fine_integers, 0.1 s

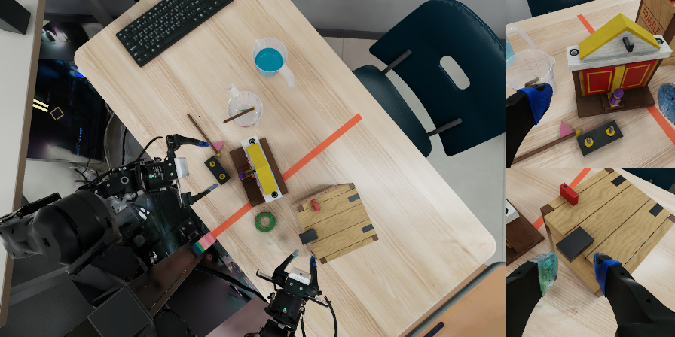R 254 -161 202, 78 36 -51, 48 -87 13, 30. L 214 134 186, 84 -40 -37, -44 -90 -2, 92. Camera 251 21 1074, 4 5 -100, 78 -62 0
25450,-16138,20232,-25072,-7512,-14771,2969,21360,13365,18588,23518,-5562,16078,9180

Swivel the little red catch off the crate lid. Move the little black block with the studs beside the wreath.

26306,-15129,20182,-25791,-6850,-14147,28,20530,12964,15980,24378,-4671,15541,9180
